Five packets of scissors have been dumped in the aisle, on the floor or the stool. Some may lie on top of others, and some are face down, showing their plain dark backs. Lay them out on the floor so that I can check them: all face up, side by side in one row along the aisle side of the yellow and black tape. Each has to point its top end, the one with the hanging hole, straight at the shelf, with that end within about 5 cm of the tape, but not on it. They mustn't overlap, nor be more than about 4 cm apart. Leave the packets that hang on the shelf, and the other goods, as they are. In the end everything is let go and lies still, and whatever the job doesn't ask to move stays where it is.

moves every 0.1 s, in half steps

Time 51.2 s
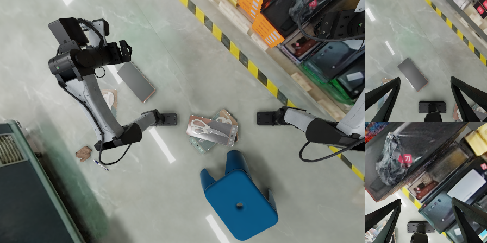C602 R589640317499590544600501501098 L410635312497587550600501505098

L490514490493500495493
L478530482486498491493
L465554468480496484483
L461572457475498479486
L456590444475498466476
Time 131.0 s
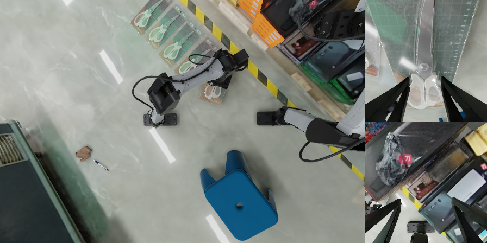C602 R589640317499590544600501501098 L502704291490599494592507461061

L464478532508582478490
L472486530510572478490
L478494531512566477490
L496502529512548479490
L512508528512530479490
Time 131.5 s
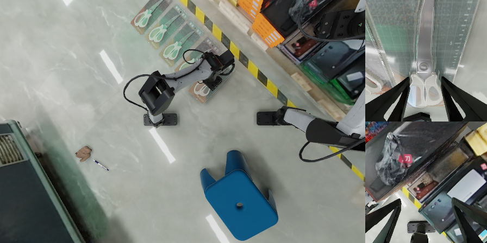C602 R589640317499590544600501501098 L493711293493600495572501431061

L517508521511518483490
L513510516510512488490
L509500514508508490490
L507494513507506493490
L504494509505506493490
L504494509505506495490
L504494509505506495490
L504494509505506495490
L504494509505506495490
L504494509505506495490
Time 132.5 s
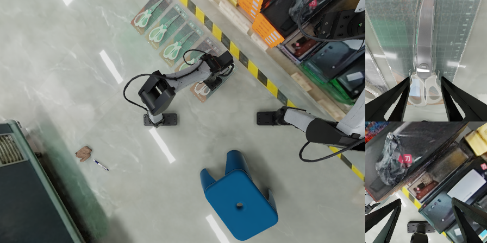C602 R589640317499590544600501501098 L494713294496600497569500428061

L504494509505506495529
L504494509505506495529
L504494509505506495525
L504494507505504495500
L504494507503504495500
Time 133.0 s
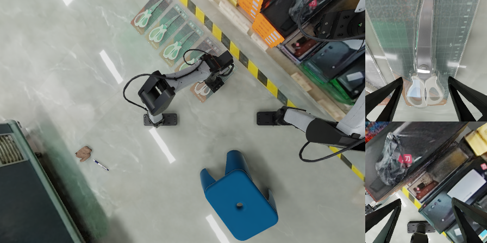C602 R589640317499590544600501501098 L495713295497600497568500427088

L501494506503504495500
L501472506
L501452506
L504420507503502495500
L504388509505500495500
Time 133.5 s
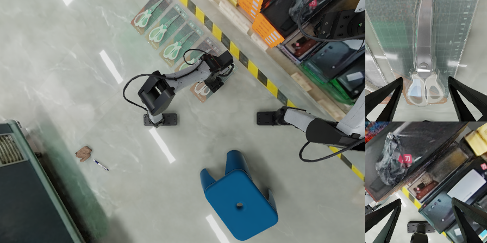C602 R589640317499590544600501501098 L494712294496600497567500426088

L489350517508494488500
L468326521512488481500
L427318523515476474500
L402324528518468468500
L385340528521462465506
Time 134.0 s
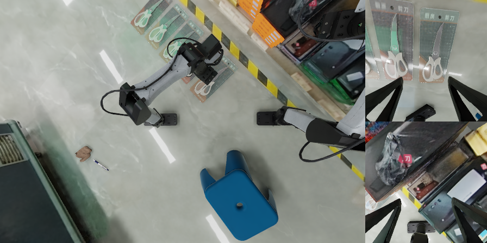C602 R589640317499590544600501501098 L485685301509599507577498436090

L373362520521458465506
L371382518523456465506
L373390520527452464500
L378398521532452465500
L384404524536454468500
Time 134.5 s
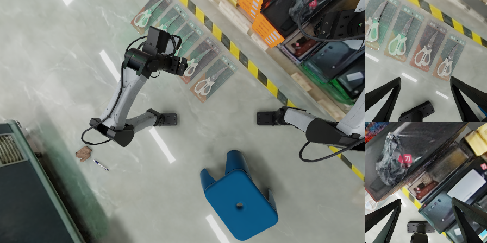C602 R589640317499590544600501501098 L457666308521593529593489466097

L396418521539456472500
L407428525542460475500
L422440530543466479500
L432446536545470483500
L454464534540480488500
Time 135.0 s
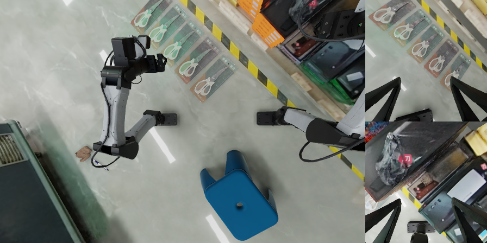C602 R589640317499590544600501501098 L437662310518586548598484493097

L472476530537488490500
L491470526533496491500
L499460525531500494500
L503448524529502494500
L504446520527502494500
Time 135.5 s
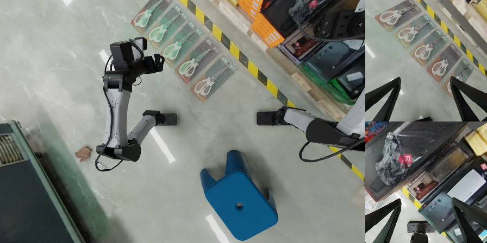C602 R589640317499590544600501501098 L434665312517583553598482496097

L503450516525502495500
L503450514524502497500
L502456512520502498500
L502470510514500499500
L500482508508500498500
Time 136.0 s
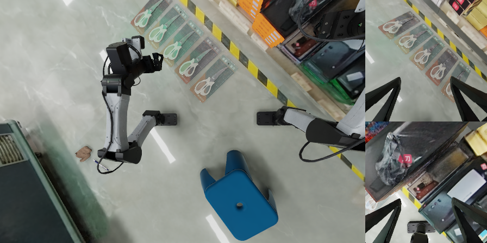C602 R589640317499590544600501501098 L434660313519578560598481494097

L499486506
L500490502
L500490502
L500492502
L500492500
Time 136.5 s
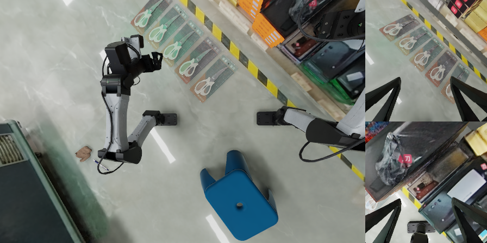C602 R589640317499590544600501501098 L434659314519577561598480494097

hold
hold
hold
hold
hold
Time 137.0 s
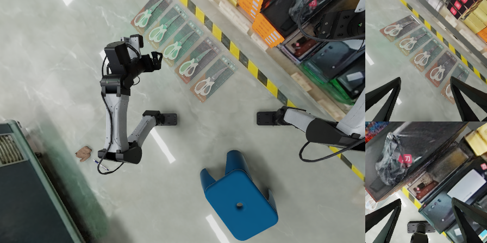C602 R589640317499590544600501501098 L434658314519576562598480494097

hold
hold
hold
hold
hold
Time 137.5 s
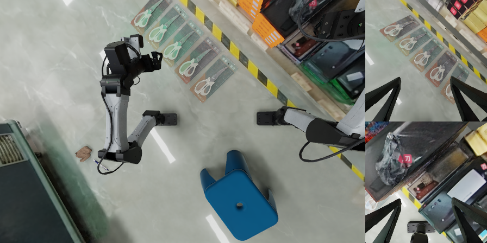C602 R589640317499590544600501501098 L434658314519576562598480494097

hold
hold
hold
hold
hold
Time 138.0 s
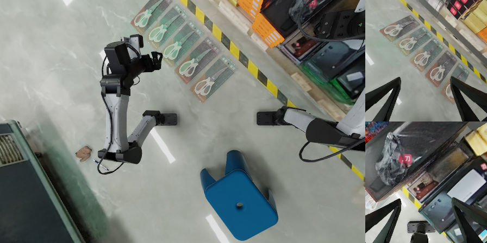C602 R589640317499590544600501501098 L434658314519576562598480494097

done
